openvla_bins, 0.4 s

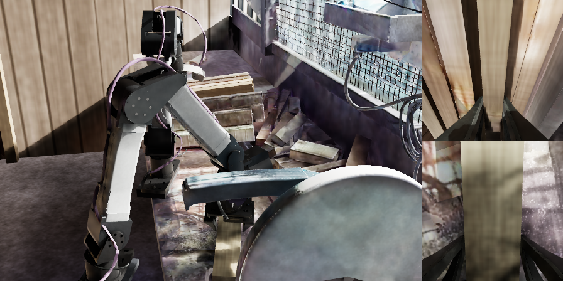R 45 212 1142, 2 73 68, 100 3 -6, 64. L -112 -170 1642, 10 82 57, 8 56 -82, 21. Camera 665, 0 -92 -39

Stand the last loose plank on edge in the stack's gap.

128 128 128 128 128 128 46 126 121 116 125 130 129 102
